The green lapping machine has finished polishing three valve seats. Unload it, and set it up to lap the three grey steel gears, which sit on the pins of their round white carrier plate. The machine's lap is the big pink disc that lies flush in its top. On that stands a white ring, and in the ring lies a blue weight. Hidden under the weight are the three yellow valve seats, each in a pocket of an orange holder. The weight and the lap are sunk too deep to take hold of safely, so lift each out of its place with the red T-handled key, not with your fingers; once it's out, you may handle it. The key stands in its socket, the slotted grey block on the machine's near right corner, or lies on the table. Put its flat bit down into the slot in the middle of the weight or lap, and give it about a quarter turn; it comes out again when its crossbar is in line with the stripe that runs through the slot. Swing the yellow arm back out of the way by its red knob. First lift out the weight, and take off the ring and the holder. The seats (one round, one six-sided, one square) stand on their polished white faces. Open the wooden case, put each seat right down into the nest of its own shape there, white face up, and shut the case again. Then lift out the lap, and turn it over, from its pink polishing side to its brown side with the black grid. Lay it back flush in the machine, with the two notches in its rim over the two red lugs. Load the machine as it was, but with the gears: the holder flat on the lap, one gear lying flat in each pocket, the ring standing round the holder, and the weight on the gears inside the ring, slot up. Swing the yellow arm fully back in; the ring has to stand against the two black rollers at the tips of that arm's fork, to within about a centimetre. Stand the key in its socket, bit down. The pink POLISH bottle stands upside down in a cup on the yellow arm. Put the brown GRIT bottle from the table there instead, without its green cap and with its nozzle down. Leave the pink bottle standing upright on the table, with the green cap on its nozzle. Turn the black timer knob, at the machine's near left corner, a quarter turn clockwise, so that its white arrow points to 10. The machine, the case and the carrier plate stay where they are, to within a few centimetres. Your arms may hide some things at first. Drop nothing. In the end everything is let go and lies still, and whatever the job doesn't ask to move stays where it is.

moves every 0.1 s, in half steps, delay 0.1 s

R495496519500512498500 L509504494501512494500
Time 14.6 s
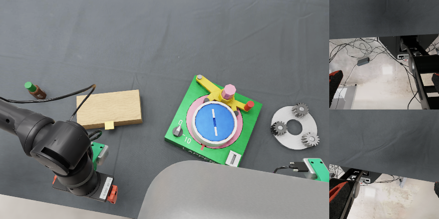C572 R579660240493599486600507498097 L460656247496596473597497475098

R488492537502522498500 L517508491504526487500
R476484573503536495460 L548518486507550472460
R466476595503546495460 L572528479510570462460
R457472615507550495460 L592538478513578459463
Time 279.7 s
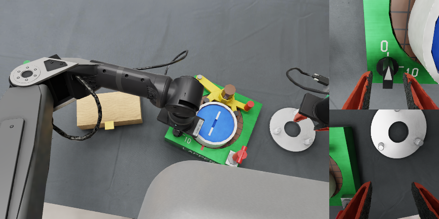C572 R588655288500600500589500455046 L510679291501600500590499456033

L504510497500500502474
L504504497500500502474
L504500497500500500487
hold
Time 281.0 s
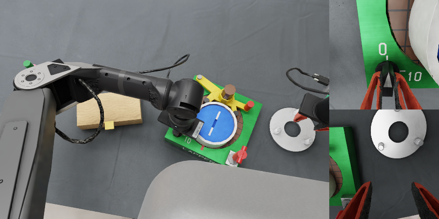C572 R588655288500600500589500455046 L511681291501600500581499441012

L502500498500578500490
L502500498500584500490
L500500500500588500490
L500500500500588500490
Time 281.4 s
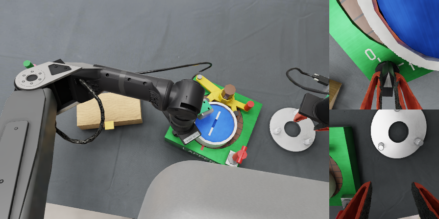C572 R588655288500600500589500455046 L511681291500600500529499404012

L500500500500586500490
L498500500500584500490
L494500503500584500490
L496500503502562500490
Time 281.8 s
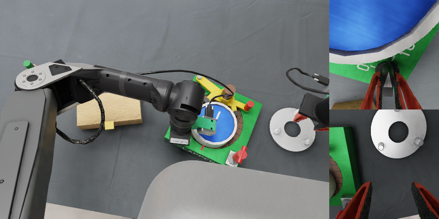C572 R588655288500600500589500455046 L511681291500600500472500404012

L498500502502538498490
L498500502500520498519
L498500502500504500519
L498500502500498500514
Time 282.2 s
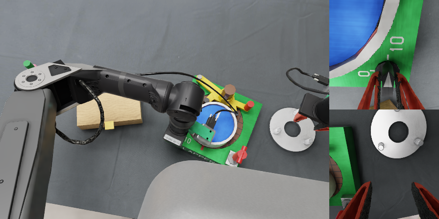C572 R588655288500600500589500455046 L510681291500600500455500410028

hold
hold
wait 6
L498488502
L499474504
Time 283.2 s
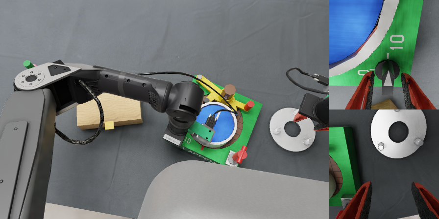C572 R588655288500600500589500455046 L510681291500600499456499410029

L493452507500484500500
L488432514502466500500
L470432524502442500500
L453440531502422500500
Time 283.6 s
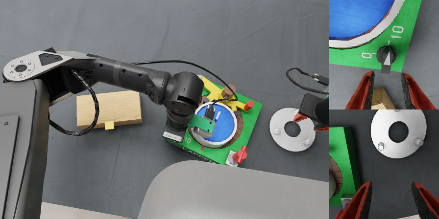C572 R588655288500600500589500455046 L507670293500600499480499402029

L441450533502412500500
L439454533502412500500
L438458531500414500500
L440460531500414500500
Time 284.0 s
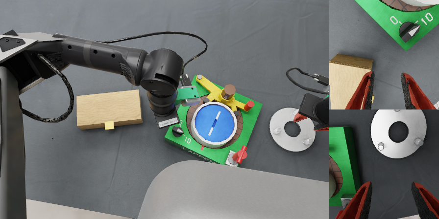C572 R588655288500600500589500455046 L494660299500600499551499414029

L448468527502414500500
L455474524502416500500
L473484511500440500500
L489492504500460500500
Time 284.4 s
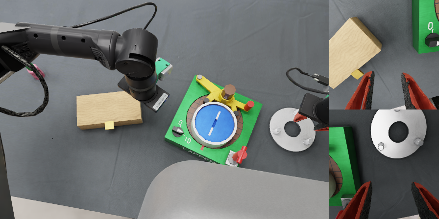C572 R588655288500600500589500455046 L487656303500600500586500449029

L498498500500482500500
hold
hold
hold
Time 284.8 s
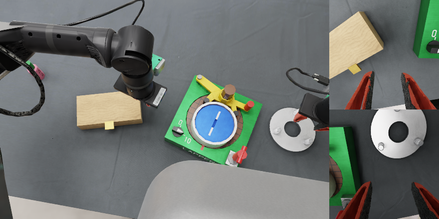C572 R588655288500600500589500455046 L487656303500600500590500455029

hold
hold
hold
hold
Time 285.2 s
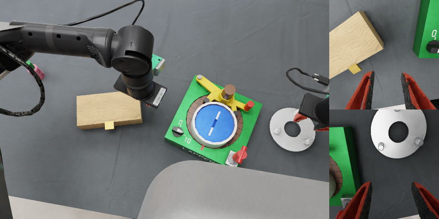C572 R588655288500600500589500455046 L487656303500600500590500455029

hold
hold
hold
hold
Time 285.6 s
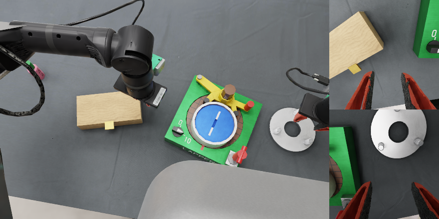C572 R588655288500600500589500455046 L487656303500600500590500455029

hold
hold
hold
hold
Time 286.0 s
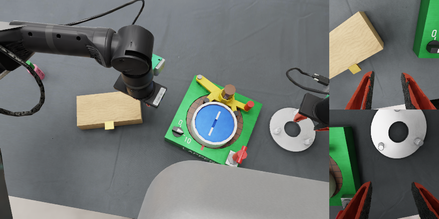C572 R588655288500600500589500455046 L487656303500600500590500455029

done
